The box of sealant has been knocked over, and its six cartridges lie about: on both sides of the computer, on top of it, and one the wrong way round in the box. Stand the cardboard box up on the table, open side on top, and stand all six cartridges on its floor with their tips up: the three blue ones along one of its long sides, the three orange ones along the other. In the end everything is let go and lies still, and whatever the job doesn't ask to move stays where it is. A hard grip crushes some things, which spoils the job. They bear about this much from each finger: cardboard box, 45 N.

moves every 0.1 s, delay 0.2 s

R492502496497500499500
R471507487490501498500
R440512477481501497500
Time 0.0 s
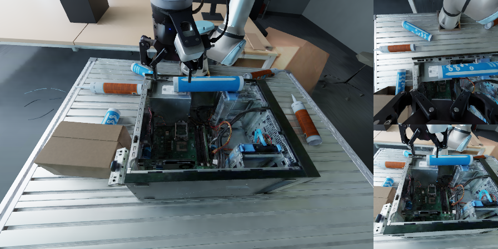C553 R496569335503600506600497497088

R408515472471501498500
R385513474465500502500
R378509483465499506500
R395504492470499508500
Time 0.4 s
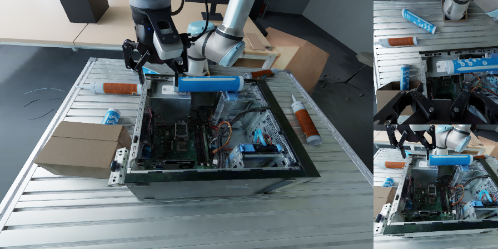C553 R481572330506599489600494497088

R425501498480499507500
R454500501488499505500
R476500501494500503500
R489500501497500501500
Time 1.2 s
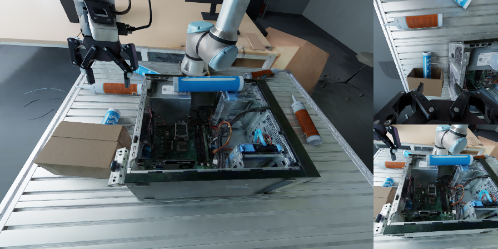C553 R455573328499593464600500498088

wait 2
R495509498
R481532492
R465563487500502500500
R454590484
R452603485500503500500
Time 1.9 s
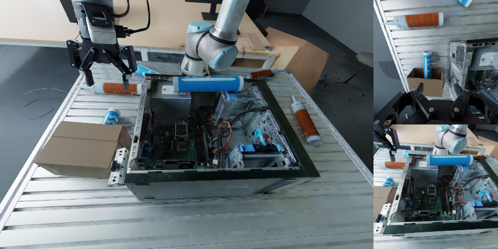C553 R452577327500593464600500498088

R461592489
R474567494
R485542497
R492522499
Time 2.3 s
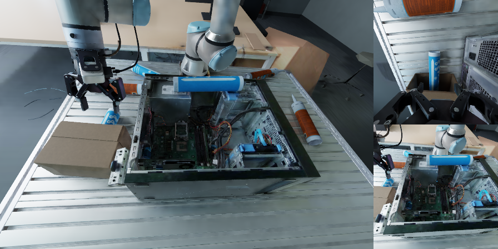C553 R441600323499593464600500496088

R496511499
R498505500
R499502500
hold
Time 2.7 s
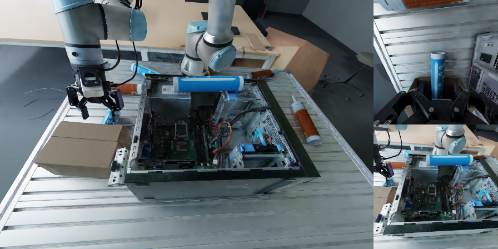C553 R439605323499593464600500496088

hold
hold
hold
R500505500500500500489
R500511500500500500489
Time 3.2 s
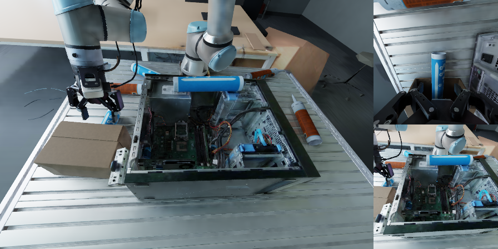C553 R439605323499593464600500496088

R500517500500500500489
R500515500
R500517500500500500494
R499519501
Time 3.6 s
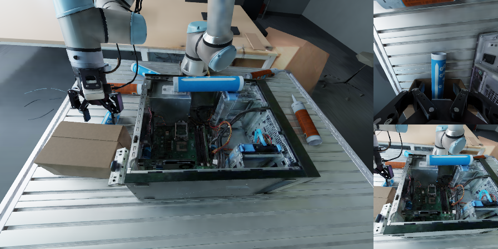C553 R439608323499593464600500496076

R499521501
R499517501
R500518500
R500519500
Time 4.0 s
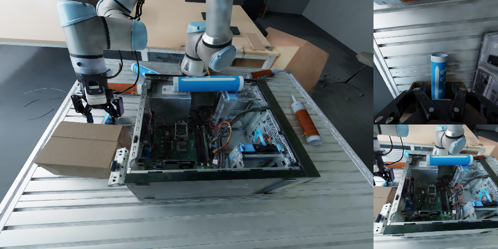C553 R439612323499593464600500496077

R500520500
R500518500
R500515500500500500490
R500512500500500500490
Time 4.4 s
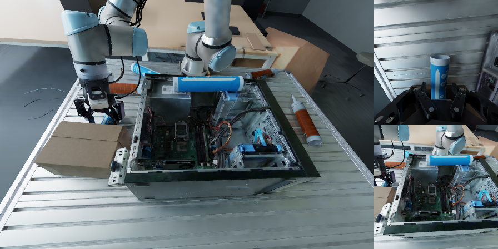C553 R439617323499593464600500496077

R500508500500500500479
R500505500500500500479
R500502500500500500477
R500500500500500500483
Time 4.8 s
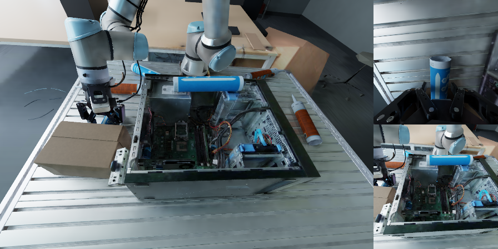C553 R439619323499593464600500496067

R500498500500500500482
R500497500500500500487
R500495500500500500484
R500494500500500500487
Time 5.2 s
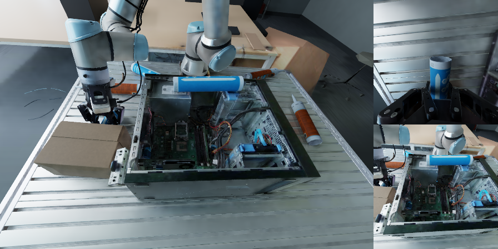C553 R439620323499593464600500496049

R500490504500500500488
R500486507500500501488
R499482510500500501488
R500480513
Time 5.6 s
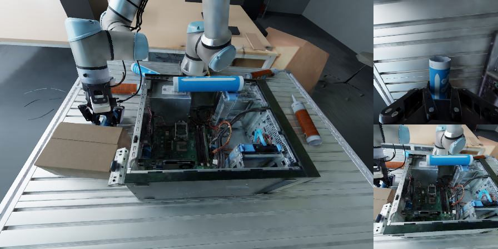C553 R439619324499593464600499496048

R500479514
R500484511
R500488508
R500492504
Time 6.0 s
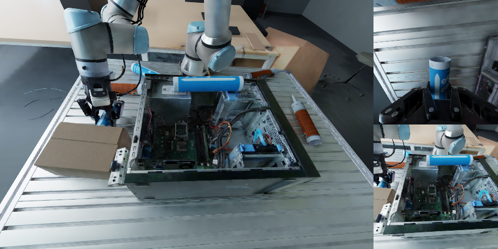C553 R439614327498593464600500496048

R500495502
R500497501
R500497500
R500498500
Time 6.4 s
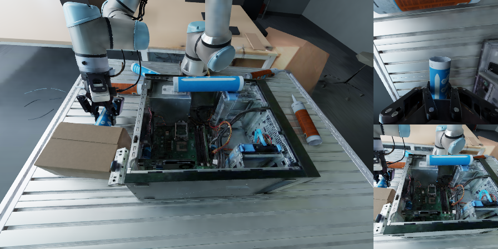C553 R439613328498593464600500496048

hold
hold
hold
hold
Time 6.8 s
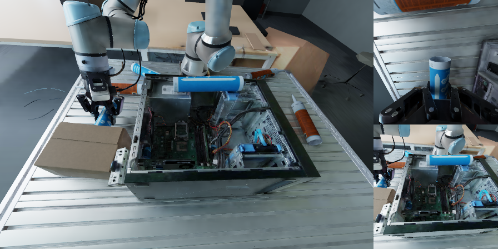C553 R439612328498593464600500496048

hold
R500501505
R500501510
R500501515
R500501518
R500501520
R501501521
R500501521
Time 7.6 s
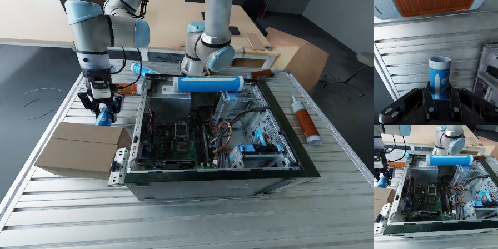C553 R439613331498593464600500496048

R500501521
R500501521
R500502521
R499502521
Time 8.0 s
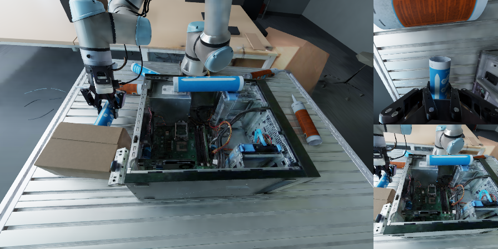C553 R439613336498593464600500496048

R499502521
R498502521
R498502521501500500490
R497502521
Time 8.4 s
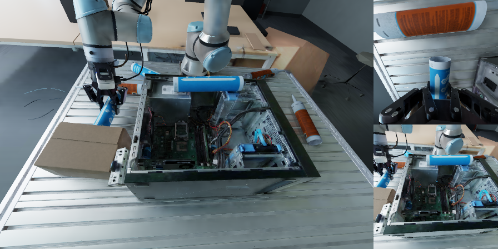C553 R439613341498593464600500496048

R496502521501501499490
R495502519501509499490
R495502516501517499490
R495502513501525500490
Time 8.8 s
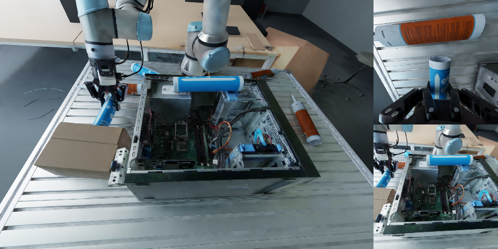C553 R438614346498594465600500495048

R495501510500530500490
R495501508500533500490
R495501506500534500490
R495501505500534500490
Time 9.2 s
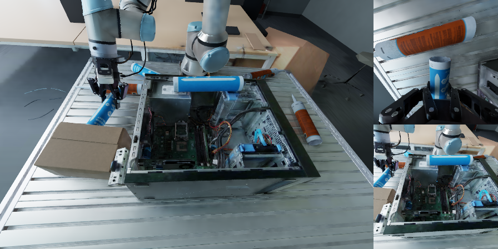C553 R437614349491594466597500474048

R495501504500534500490
R496501504500534500490
R496502503500535500490
R496502503500535500490
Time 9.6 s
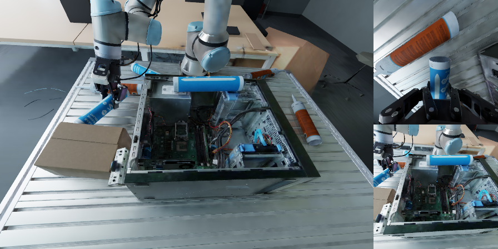C553 R435614350482594470585500448048

R496502502501535500490
R495502502501535500490
R495502501500534500490
R493501500500534500490
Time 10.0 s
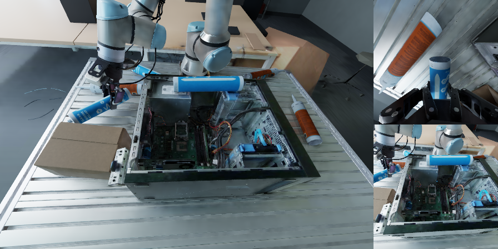C553 R435614351475594477567500425048

R493501500500534500490
R493505499500529500490
R492509498500524500490
R494512498500517500490
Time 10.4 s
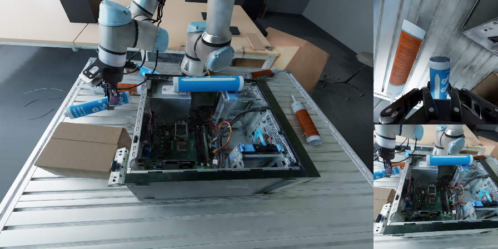C553 R433615351470594485543500410048

R495513498500510500490
R497512498500506501490
R498511499
R499509499
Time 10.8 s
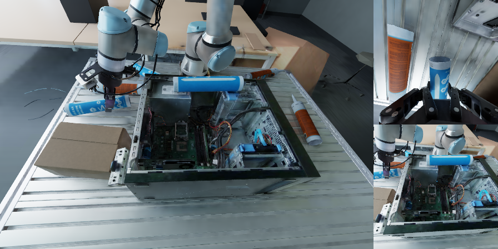C553 R432617351468594489531499405048

R500507500
R501506500501500500529
R500505500501500500529
R500503500501500500528
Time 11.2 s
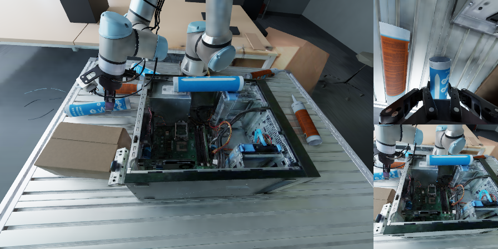C553 R431619351467594489529500404048

R500502500500500500529
R500495500500500500525
R500489500500500500509
R500483500
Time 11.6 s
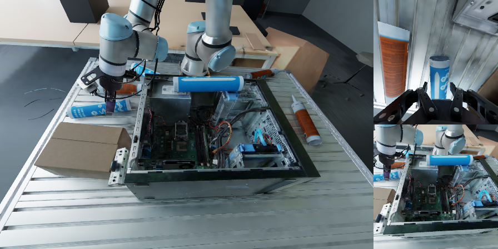C553 R432620351467594490529500404077

R500479500
R500476500
R500475500
R500475500
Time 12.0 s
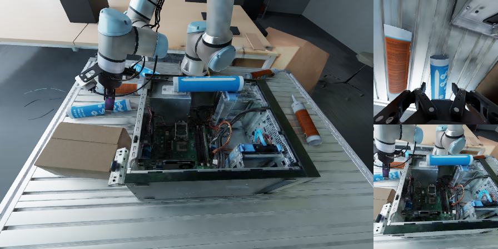C553 R432616351467594490529500404076

R500481499
R500487499
R500492499
R500496500
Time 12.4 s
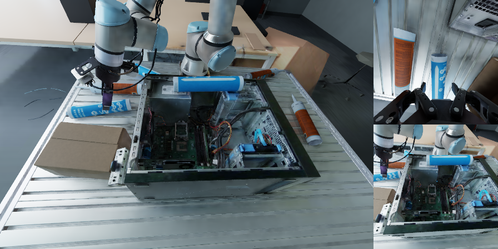C553 R432611351467594490529500404076

R500498500
hold
hold
hold
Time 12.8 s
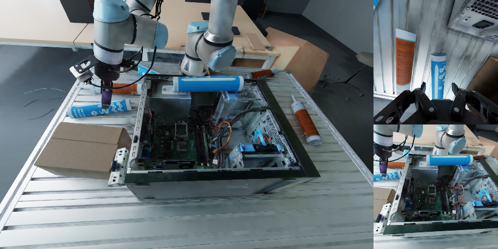C553 R432610351467594490529500404076

hold
R497498495499497499500
R489491483497489497500
R479482467494478496500
R470472456490470495500
R466466451488466496500
R470468458489470497500
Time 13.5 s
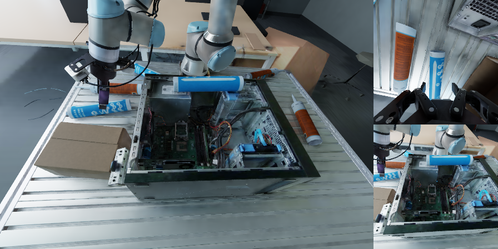C553 R429607346471594484540496408076

R478476470492478499500
R486485482495487499500
R493492491497493500500
R496497496499497500500
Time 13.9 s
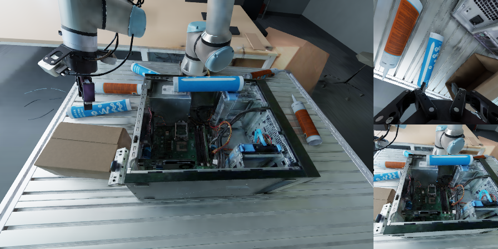C553 R422599336478593470560488421076

R498499498
hold
hold
hold
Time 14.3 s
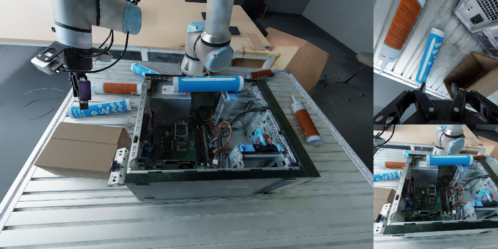C553 R421598335479592468562488423076

hold
R500502500499499500500
R500504497497495500500
R498508492495489500500
R497512488492483501500
R496514483488476503500
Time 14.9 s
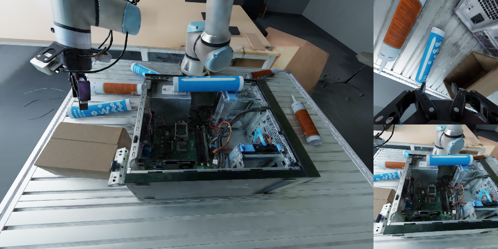C553 R421599335480592466564486424076

R495515480485471506500
R494514478481467509500
R493512478479465512500
R492508480476465515500
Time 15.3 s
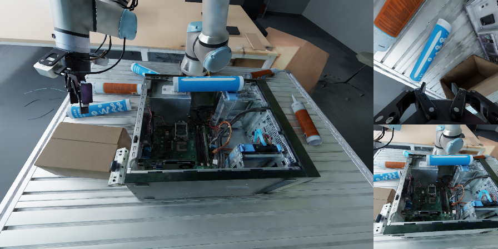C553 R419602330486587454578481441076

R491504482475466518500
R492500485475468520500
R492496489476472521500
R493494492479476520500
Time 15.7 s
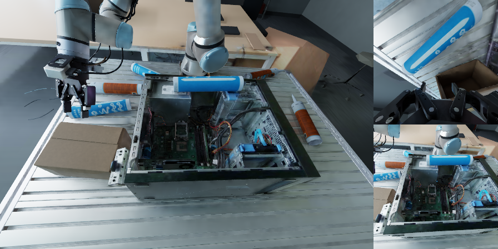C553 R417604325492575434594483470076

R494494496482481518500
R496495498486486514500
R498496499491491509500
R499498500495495505500
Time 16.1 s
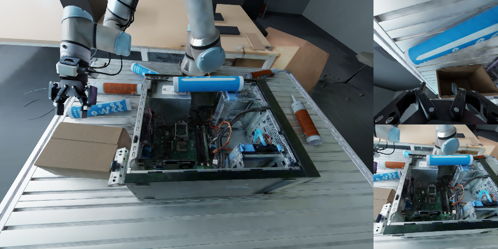C553 R416603323495561421599496491076

R500499500498498503500
hold
hold
hold
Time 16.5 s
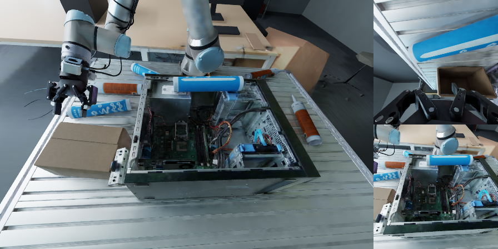C553 R415603323496558418600500495076

hold
hold
hold
hold
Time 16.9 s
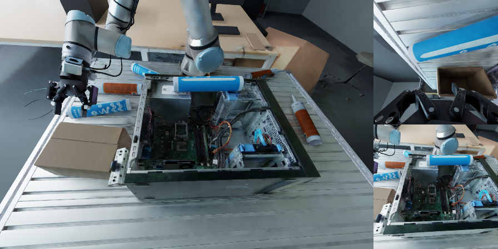C553 R415603323496558418600500495076

R500503495500500499479
R500506490500500499479
R500509485500500500479
R500509485
R500511483500500500486
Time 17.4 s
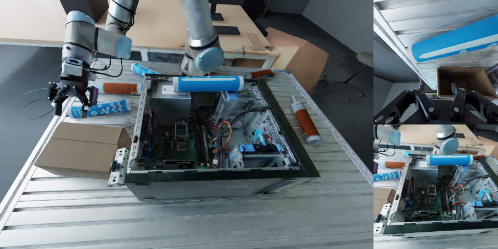C553 R416604322496558418600500495069

R500511482
R499512481
R499511483
R499511483
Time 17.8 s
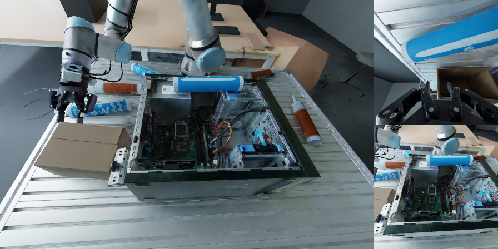C553 R416606318496558419600500495055

R499512482
R499512482
R499511484
R499509486499500501483
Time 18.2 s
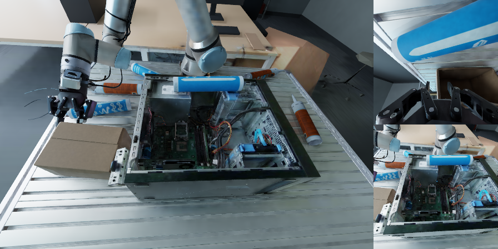C553 R415609314496558419600499495055

R499507489499500501483
R499505492499500501468
R499503495500500500468
R499501497500500500465
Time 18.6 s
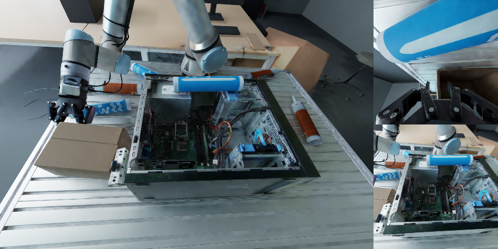C553 R415611311496557418600500495048

R499500499500500500475
R500499499500500500474
R500499500500500500482
R500499500500500500482
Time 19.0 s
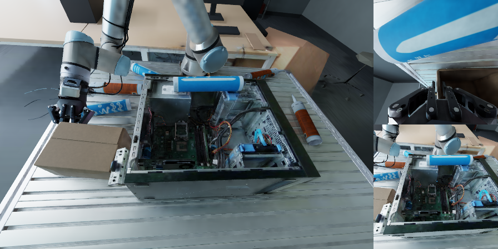C553 R415612311495557418600500494019

R500499501500500500488
R496496500500500500491
R492494499500500500492
R488490500503502500492
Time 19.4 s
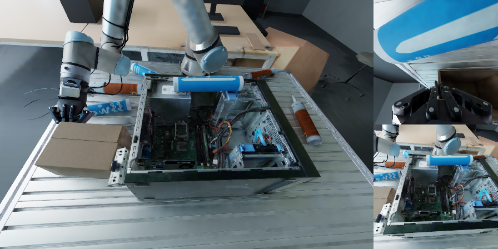C553 R415612311496558418600500494008

R486488501506505500492
R487485503510508499492
R490483503514511499492
R495481504517514498492
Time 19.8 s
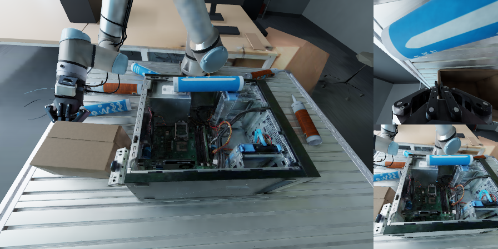C553 R413610311494560420600499492008

R499480505519516497492
R500484505515513498492
R501488504510509498492
R501492503506505499492
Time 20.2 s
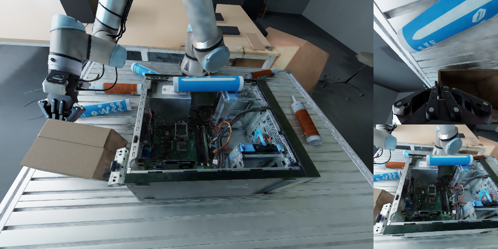C553 R411606311487571431598499481008

R500495501503502500492
R500497500
R500498500
hold
